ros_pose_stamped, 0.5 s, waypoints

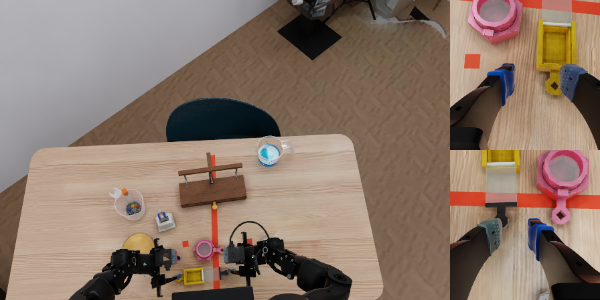R 192 -42 50, -1 65 -76, 100 0 -1, 27. L 194 120 50, 4 -72 -69, -100 -8 2, 45. Camera -29 -26 1299, 44 -2 -90, -6 -100 -1
right_pose: {position: {x: 0.1921, y: -0.0419, z: 0.0496}, orientation: {x: -0.665, y: -0.662, z: -0.242, w: 0.249}}
right_gripper: {position: 0.0268}
left_pose: {position: {x: 0.1937, y: 0.1201, z: 0.0497}, orientation: {x: 0.676, y: -0.623, z: 0.283, w: 0.273}}
left_gripper: {position: 0.0448}

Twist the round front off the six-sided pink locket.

right_pose: {position: {x: 0.2329, y: -0.0413, z: 0.0552}, orientation: {x: -0.659, y: -0.631, z: -0.294, w: 0.285}}
right_gripper: {position: 0.0326}
left_pose: {position: {x: 0.2298, y: 0.0730, z: 0.0686}, orientation: {x: 0.715, y: -0.613, z: 0.253, w: 0.222}}
left_gripper: {position: 0.0575}
